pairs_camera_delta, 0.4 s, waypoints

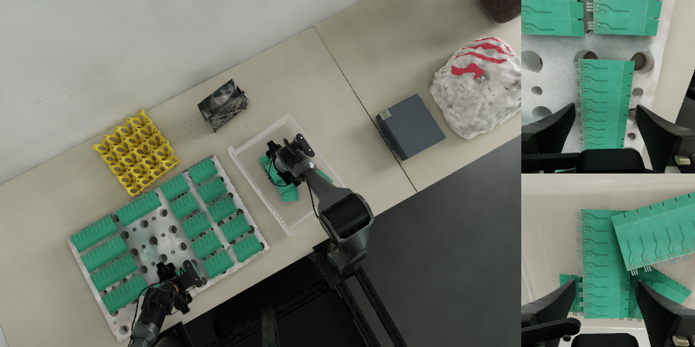R 70 -22 1091, -5 12 99, 55 83 -8, 77. L -254 337 1020, -3 11 99, 51 86 -8, 78. Camera 1111, 0 -15 -99

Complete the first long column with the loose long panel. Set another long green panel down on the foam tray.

R: position x=-1 y=+0 z=+0 rotation rx=+0.7 ry=+0.3 rz=-0.7 grip=-26 | L: position x=-1 y=-1 z=-1 rotation rx=+0.1 ry=+0.0 rz=+0.0 grip=-27
